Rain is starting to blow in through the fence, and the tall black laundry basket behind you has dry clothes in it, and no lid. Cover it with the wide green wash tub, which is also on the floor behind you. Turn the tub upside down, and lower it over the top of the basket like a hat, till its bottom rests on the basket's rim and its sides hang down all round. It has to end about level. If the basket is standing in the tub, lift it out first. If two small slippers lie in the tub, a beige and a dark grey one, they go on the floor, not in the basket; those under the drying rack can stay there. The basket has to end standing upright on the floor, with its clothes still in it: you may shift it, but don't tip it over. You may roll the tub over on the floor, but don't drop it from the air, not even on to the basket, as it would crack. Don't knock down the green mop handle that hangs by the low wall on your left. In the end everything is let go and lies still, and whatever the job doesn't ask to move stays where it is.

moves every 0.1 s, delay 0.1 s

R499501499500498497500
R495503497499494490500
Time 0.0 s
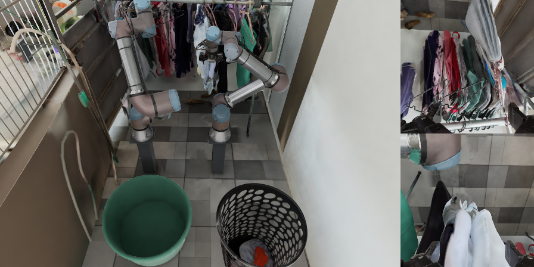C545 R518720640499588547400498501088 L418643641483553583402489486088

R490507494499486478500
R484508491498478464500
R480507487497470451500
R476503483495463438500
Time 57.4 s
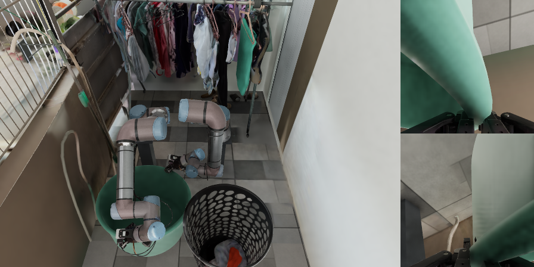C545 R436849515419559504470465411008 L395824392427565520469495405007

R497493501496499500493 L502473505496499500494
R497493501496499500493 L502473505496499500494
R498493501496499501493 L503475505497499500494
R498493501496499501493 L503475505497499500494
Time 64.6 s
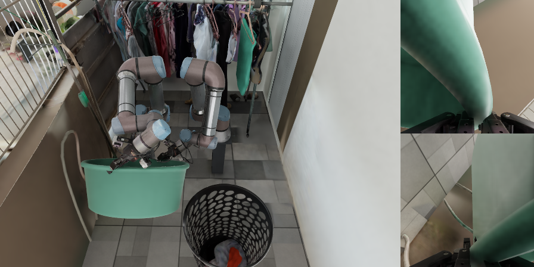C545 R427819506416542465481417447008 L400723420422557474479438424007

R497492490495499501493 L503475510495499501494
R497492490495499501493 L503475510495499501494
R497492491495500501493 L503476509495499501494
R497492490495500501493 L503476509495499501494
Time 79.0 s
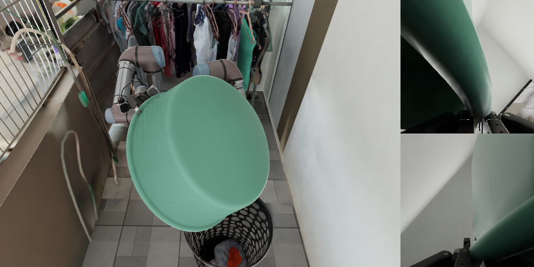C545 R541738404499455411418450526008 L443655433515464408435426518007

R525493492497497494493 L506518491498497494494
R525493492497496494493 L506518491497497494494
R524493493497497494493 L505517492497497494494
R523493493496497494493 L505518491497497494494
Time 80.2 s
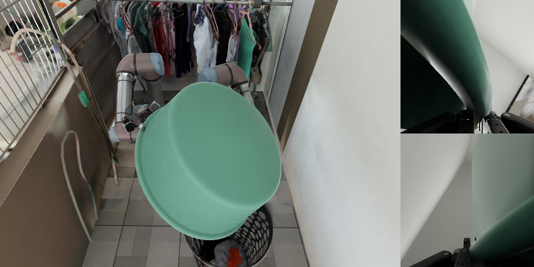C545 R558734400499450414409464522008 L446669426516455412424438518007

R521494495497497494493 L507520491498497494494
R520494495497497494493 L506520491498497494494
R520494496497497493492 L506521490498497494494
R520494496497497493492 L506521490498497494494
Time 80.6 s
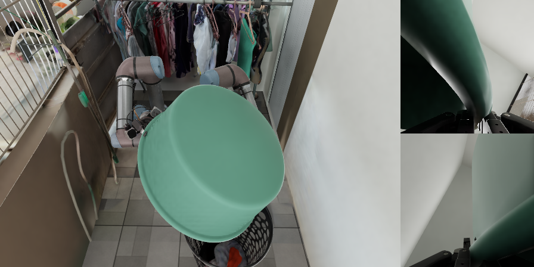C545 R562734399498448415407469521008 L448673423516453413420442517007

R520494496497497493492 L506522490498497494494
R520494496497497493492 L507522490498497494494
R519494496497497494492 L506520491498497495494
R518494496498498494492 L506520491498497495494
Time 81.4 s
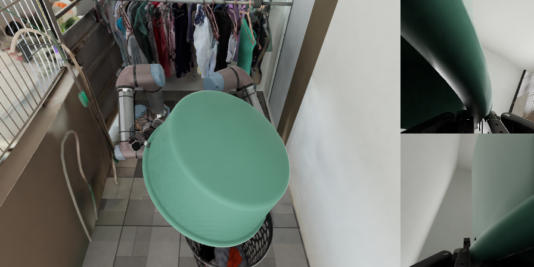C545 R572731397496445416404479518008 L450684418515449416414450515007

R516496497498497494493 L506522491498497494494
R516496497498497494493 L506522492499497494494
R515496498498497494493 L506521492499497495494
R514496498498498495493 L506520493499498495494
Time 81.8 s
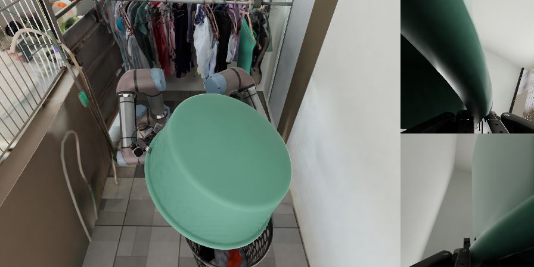C545 R575731396496445417403483516008 L451689416514447416412454514007

R513497498498498495492 L506518493499498496494
R512497498498498496492 L506517494499498496494
R510497499498499496492 L505515494499498496494
R509498499499499496492 L505514495499498497494
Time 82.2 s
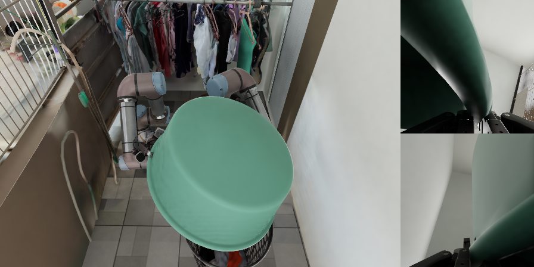C545 R578730396495444417402487515008 L452693414513446417410458513007

R508498499499499496492 L504513496499499497494
R507498499499499497492 L504511496499499497494
R506498499499499497492 L504510497
R506499499499499497492 L503509497
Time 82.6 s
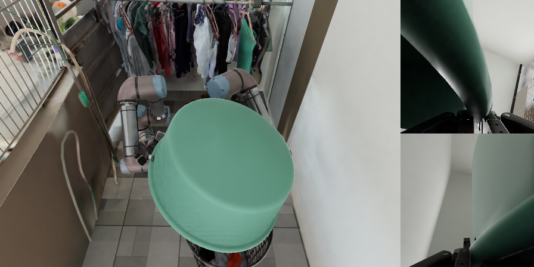C545 R580730396494444418401490514008 L453697413513445417409460513007

R505499499 L503508498499499498494
R505499499 L503507498
R504498499 L503506498
R504499499499499498492 L503505499500499498494
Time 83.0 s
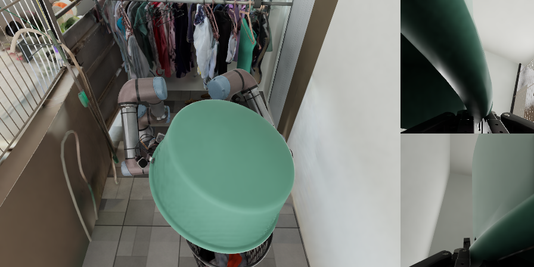C545 R581730396494443418401491513008 L453699412512444418408462512007

R504499499 L503505499
R504499499 L503505499
R503498499 L503504499
R503498499 L502504499
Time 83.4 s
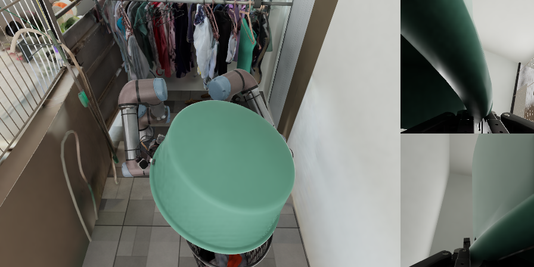C545 R581730396494443418401492513008 L454700411512444418408463512007

R503498500499500498492 L502504499499499499494
R503498500 L502504499
R503499500 L502504500
R503499499 L502503500
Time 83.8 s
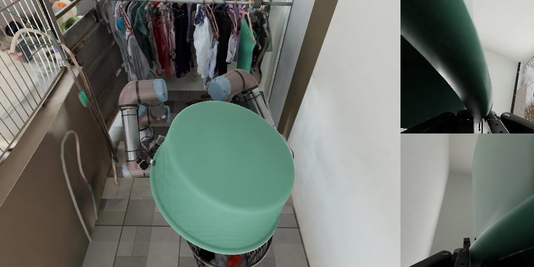C545 R582730396493443418401493513008 L454701411512444418408463512007

R503499499499499498492 L502503500
R503499499 L503503500500499499494
R503499499 L503503500
R503499499 L503503500
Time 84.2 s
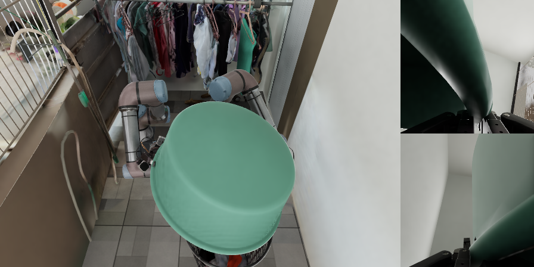C545 R582730395493443418401494512008 L454702411512444418407464511007

R503499500 L502502500
R502499500 L502501500
R502499500
R501499500
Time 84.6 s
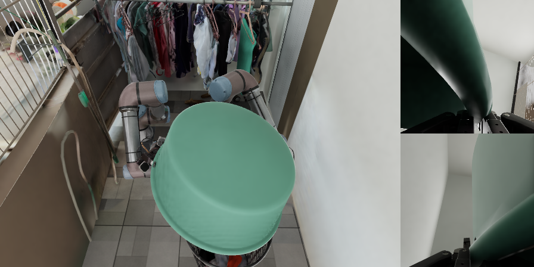C545 R583730395493443418401495512008 L454703410512444418407464511007

R501499500
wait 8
R504499498499500498492 L503505499499499498494
R506500497499500497492 L504511498498499497494
R509500496498500496492 L506516497498499496494
R510500495498500496492 L507519497498499496494
R511501495498500495493 L508521497498500496494
R512501495498499495493 L508522496498500496494
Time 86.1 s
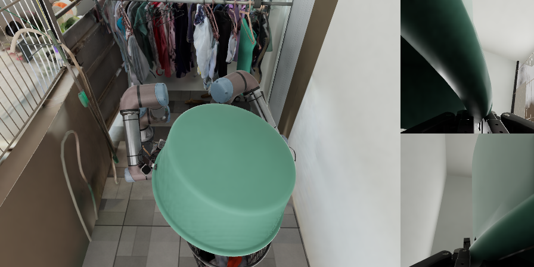C545 R585730395491442419401498512008 L455707409510442419406468511007

R512501495498499495493 L509522496498500496494
R510500496498499496493 L507518497498499496494
R509501495498499496493 L507517497498499496494
R509501495498500496493 L507518497498499496494
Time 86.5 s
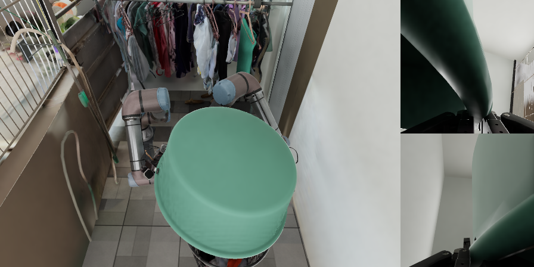C545 R587730394490441420401501512008 L457712408508441420405471512007

R509502495498500496492 L507519497498499496494
R509502495498500496492 L508521497498500496494
R510503494498500495492 L508522497498500496494
R510503494498500495492 L508522496498500496494
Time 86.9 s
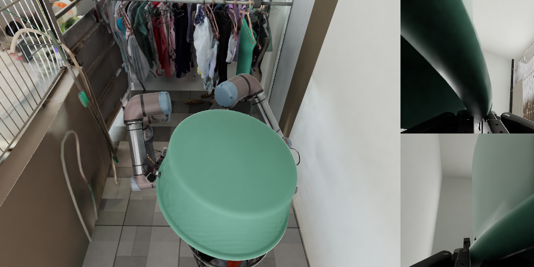C545 R589731392488441420401504512008 L458717407507439421404474512007

R510503494497500495492 L508523496498500496494
R508502495498500496492 L507518497498500497494
R507504496498500497492 L506518498498500497494
R507505497498500497493 L506518498498499497494
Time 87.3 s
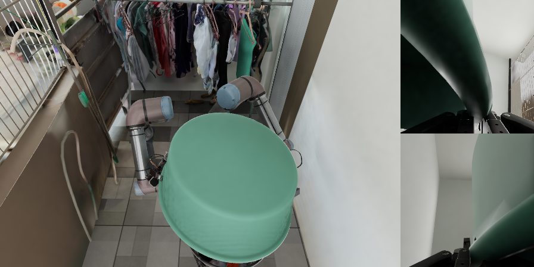C545 R591732391486440421401508512008 L460722406505438422403477512007

R507507497498500497492 L506520498498499497494
R507509497498500497493 L507522498499499497494
R507510496498500497493 L507523498499500497494
R507510496498500497493 L507523498
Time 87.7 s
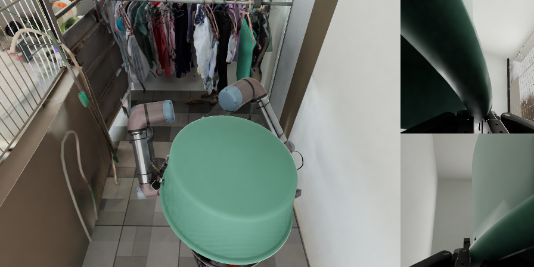C545 R592733390485439422401510512008 L461726405504437422403479512007

R507510496498500497493 L507523498499500497494
R506508497499500497493 L506518499
R505510498 L505519500
R505512498 L505519500
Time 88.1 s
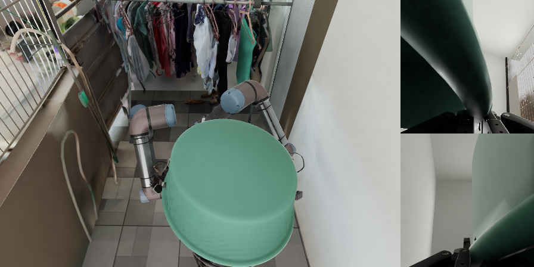C545 R594736390483439423401512511008 L462731405502437423403481513007

R504515499 L504521500
R505517499499500498493 L505522501499500499494
R505519499 L505523501
R505519498 L505524501
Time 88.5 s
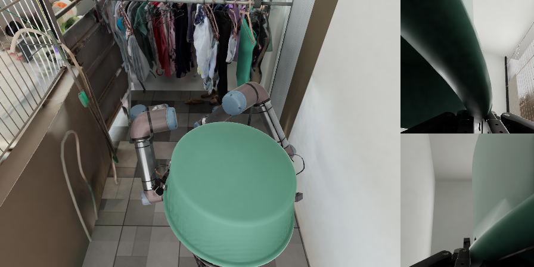C545 R594740389483439423402513512008 L463737405501436423402483513007

R504519498 L505524501499500499494
R503515498 L504519501
R503516499 L503519501
R503518498 L503519500
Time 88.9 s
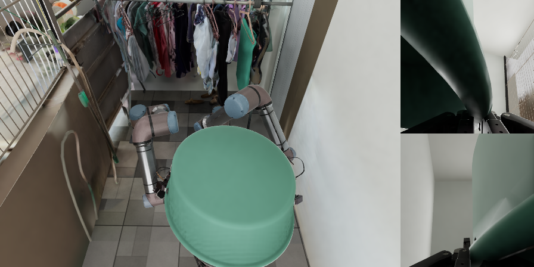C545 R595743389482439423402514512008 L464742404501436423402483513007

R503520498 L503521500
R503522498 L503522500
R503523498 L503523501
R503523498 L503524501
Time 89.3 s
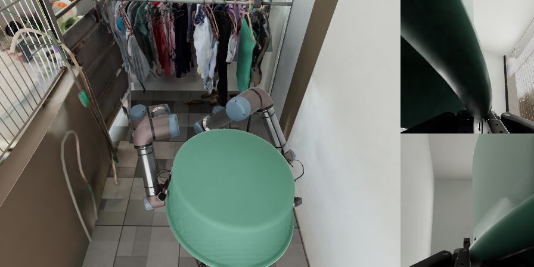C545 R596748389482439423402514512008 L464747404501436423402483513007

R503524498499500499492 L503524501499500499494
R502519498 L503519501
R502519498 L502519500
R502520497 L502519500
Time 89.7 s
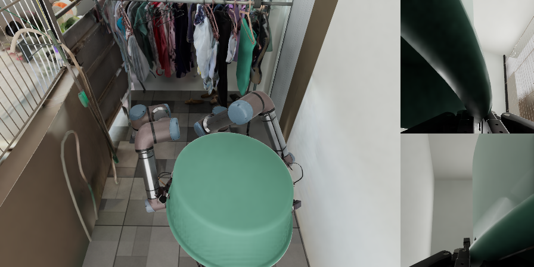C545 R596754388482438423402515512008 L465753404500436423402484513007

R501521497 L502521499
R501523496 L501522499
R501524496 L501523499
R500524496 L501524499
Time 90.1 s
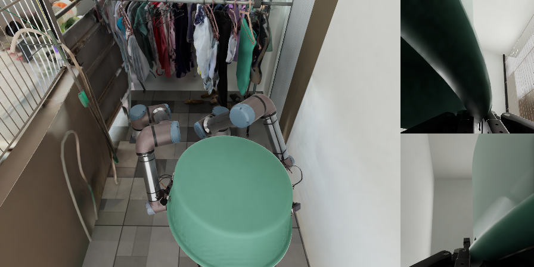C545 R596758387482438423402515512008 L465758404500436423402484513007

R501525496 L501524499
R501520497 L501519500
R500520496500501500492 L501519500
R500520496 L501519499499501500494
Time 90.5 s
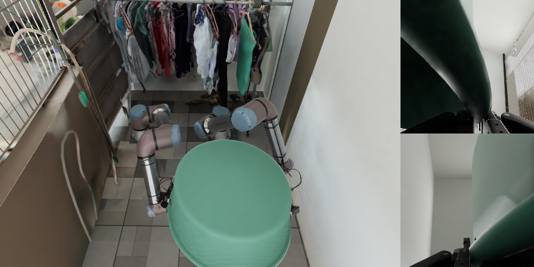C545 R596764387481438423402515512008 L465764403500436423402484513007

R500521495 L501520499
R500523495 L500522498
R500524495 L500523498
R500524495 L500523498
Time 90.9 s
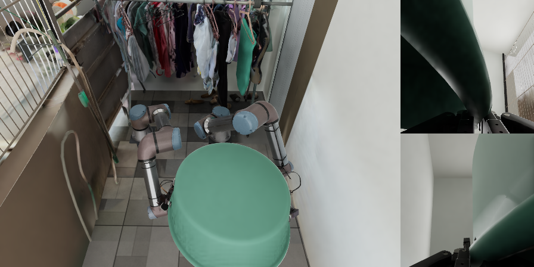C545 R596769385481439423402515512008 L465769403500435424402484514007

R500525495 L500524498
R500520496 L500519499
R500520496 L500519499
R499520496 L500519499
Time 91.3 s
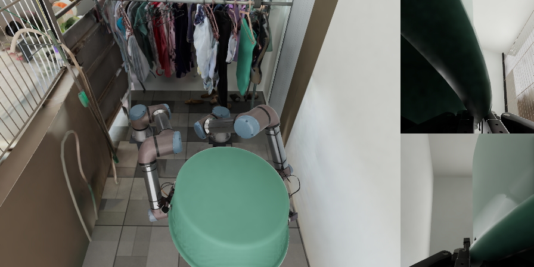C545 R596775384481439423402515513008 L465774402499435424402484514007

R499521495 L500520498
R499523495499501499492 L500522498
R499524495 L500523498
R499524495 L500523498
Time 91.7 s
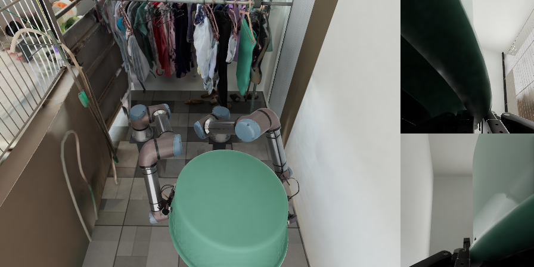C545 R596779384481439423402515513008 L465779402499435424402484514007

R499525495 L500524498500501500494
R499520496 L499519498
R499520496 L499519498
R499520496 L499519498
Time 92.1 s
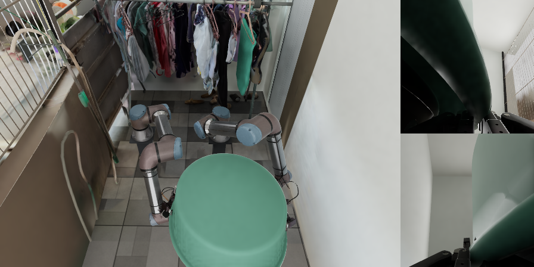C545 R596785382480438424402515513008 L465784401499435424402484515007

R500522497 L500521498
R500523497 L500523498
R500524497 L500524498
R499524496 L500524499
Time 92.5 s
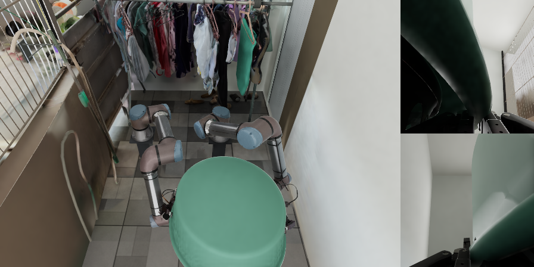C545 R596790382480438424402515514008 L465789400499435424402484515007

R499525496 L500524499
R499520497 L500519499
R499520497 L500519499
R499520498 L500519499
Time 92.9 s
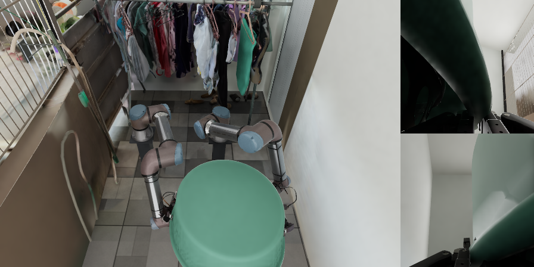C545 R596795381480438424402515514008 L465795400499435424402484515007

R499522498 L500521499
R499523498 L500522499
R499524498 L500524499
R499525498 L500524499
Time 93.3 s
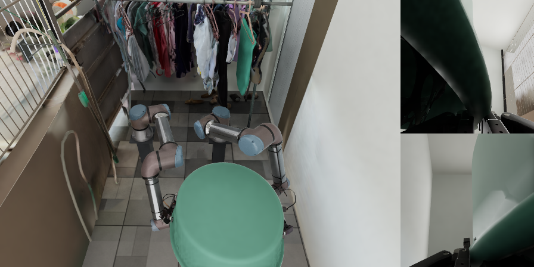C545 R596800380480438424402515513008 L465800400499435424402484515007

R499525498 L500524499
R500520498 L500519500
R500520498 L500519500
R500520499 L500519500
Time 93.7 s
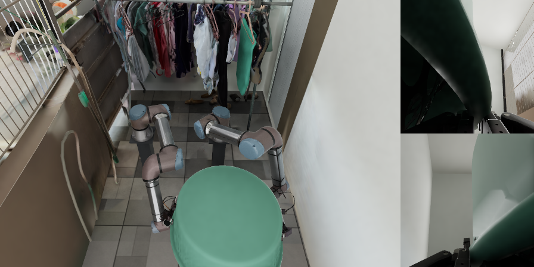C545 R596806380480438424402515514008 L465805399498435424402484515007

R500522499 L500521500
R500524499 L500523500
R500525499 L500524500
R500525499 L500524500
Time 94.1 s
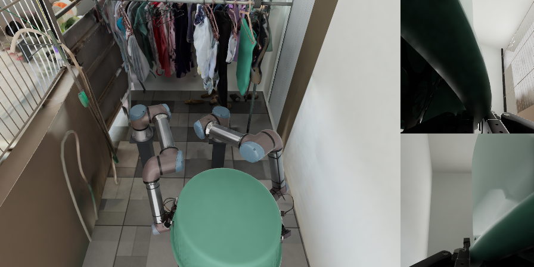C545 R596811380480438424402515514008 L465810399498435424402484515007

R500525499 L500524500
R500520500 L500519500
R500520500 L500519500
R500519500 L500518500
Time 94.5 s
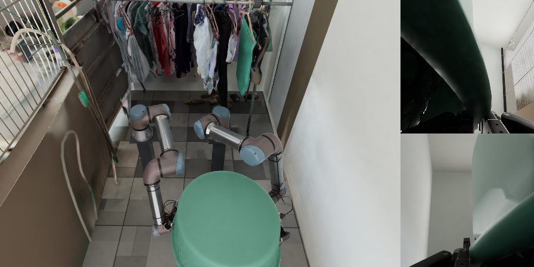C545 R596816379480438424402515514008 L465816399499435424402484515007

R500519500 L500518500
R500519500 L500518500
R500518500 L500517500
R500516500 L500516501
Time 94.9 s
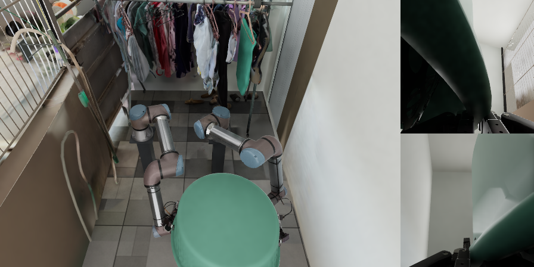C545 R596821379480438424402515514008 L465821399499435424402484515007

R500515500 L500514501
R500513500 L500513501
R500512500 L500512500
R500511500 L500510500
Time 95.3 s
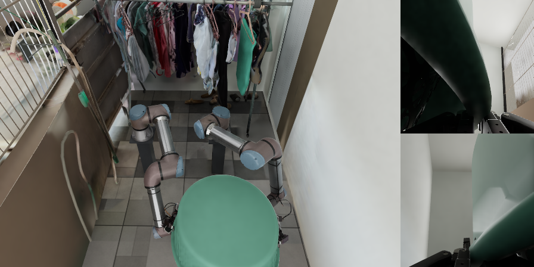C545 R596825379480438424402515514008 L465824399499435424402484515007

R500510500 L500509500
R500509500 L500508500
R500509500 L500508500
R500508501 L500507500
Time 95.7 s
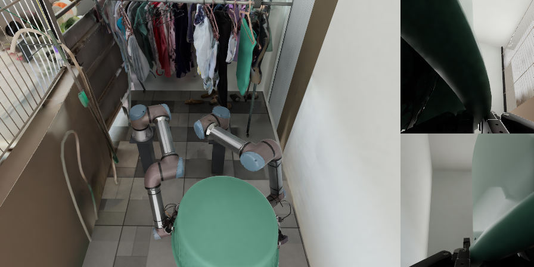C545 R596827379480438424402515514008 L465827399499435424402484515007

R500507501 L500506501
R500506501 L500505501
R500505500 L500504501
R500505500 L500504500
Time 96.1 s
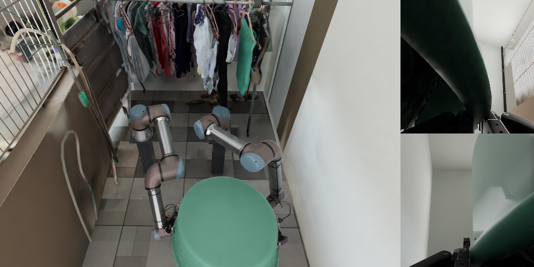C545 R596829379480438424402515514008 L465828399499435424402484515007

R500505500 L500504500
R500505500 L500504500
R500505500 L500504500
R500504501 L500503500
